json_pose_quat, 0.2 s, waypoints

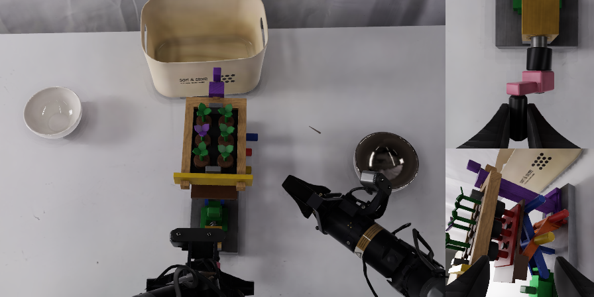R 325 -139 167, 72 64 -27, 8 -47 -88, 53. L 202 25 77, 33 2 -94, -5 -100 -4, 13. Camera -3 -4 968, 45 -1 -89, -3 -100 0
{"right": {"position": [0.325, -0.139, 0.167], "rotation": [0.486, -0.780, 0.168, -0.356], "gripper": 0.053}, "left": {"position": [0.202, 0.025, 0.077], "rotation": [0.015, -0.986, 0.029, -0.166], "gripper": 0.013}}

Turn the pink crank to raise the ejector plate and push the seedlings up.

{"right": {"position": [0.325, -0.140, 0.167], "rotation": [0.485, -0.781, 0.168, -0.356], "gripper": 0.054}, "left": {"position": [0.202, 0.005, 0.081], "rotation": [-0.003, -0.985, 0.031, -0.172], "gripper": 0.000}}
